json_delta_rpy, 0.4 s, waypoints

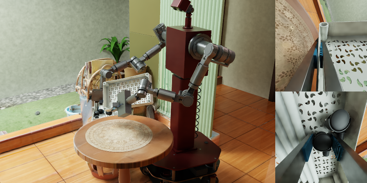R 510 -345 -60, 12 6 -99, 94 -32 10, 36. L 512 38 111, 33 -76 -56, -17 -63 75, 4. Camera 950 1678 847, -32 -88 -34, -94 34 0

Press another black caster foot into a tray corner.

{"right": {"position": {"x": 0.8, "y": 2.0, "z": 55.4}, "rotation": {"roll": 0.2, "pitch": -0.2, "yaw": 0.1}, "grip": 0.00}, "left": {"position": {"x": 0.0, "y": -0.2, "z": 0.2}, "grip": 0.00}}
